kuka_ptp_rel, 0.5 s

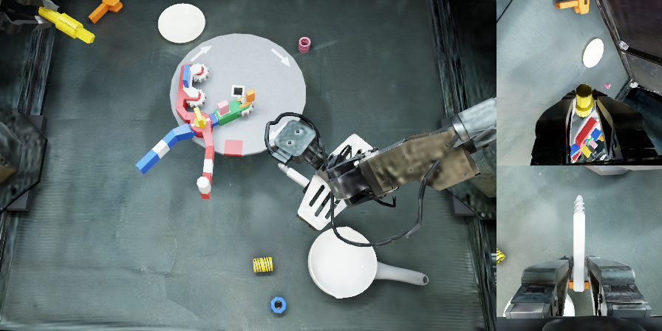R joints 18 0 33 -19 50 67, -64 -131 78, 19 22 -96, 81 -59 3, 12. L joints 82 -40 56 -39 52 -36, 211 325 172, 35 -56 -75, 60 -48 64, 18. Camera -263 -23 776, 33 1 -95, 2 -100 0

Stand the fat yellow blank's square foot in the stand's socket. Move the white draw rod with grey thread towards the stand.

R: PTP_REL {A1 2.54, A2 19.95, A3 -27.40, A4 5.25, A5 3.19, A6 -20.29}
R: GRIP(0.0)
L: PTP_REL {A1 -18.54, A2 -3.25, A3 -4.86, A4 -5.90, A5 -7.06, A6 25.25}
L: GRIP(0.0)
